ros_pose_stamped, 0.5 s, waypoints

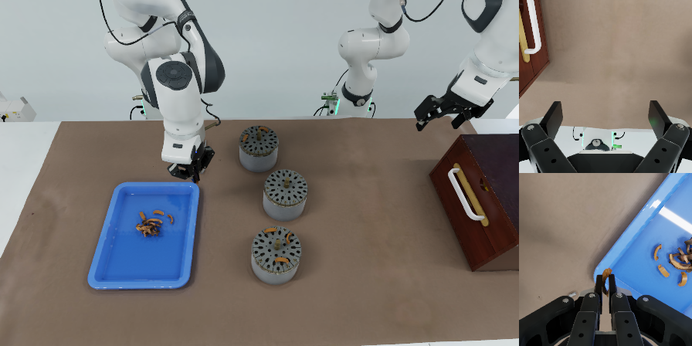R 516 -210 148, 0 -2 -100, 57 -82 1, 9. L 518 393 330, -14 0 -99, 4 -100 0, 88. Camera 1037 -77 865, -59 5 -80, 5 100 3
right_pose: {position: {x: 0.5163, y: -0.2105, z: 0.1477}, orientation: {x: 0.955, y: 0.297, z: -0.004, w: 0.008}}
right_gripper: {position: 0.0088}
left_pose: {position: {x: 0.5177, y: 0.3933, z: 0.3302}, orientation: {x: -0.997, y: -0.020, z: 0.072, w: 0.001}}
left_gripper: {position: 0.0876}

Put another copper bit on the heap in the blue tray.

right_pose: {position: {x: 0.6089, y: -0.2984, z: 0.0746}, orientation: {x: 0.952, y: 0.306, z: -0.001, w: 0.000}}
right_gripper: {position: 0.0000}
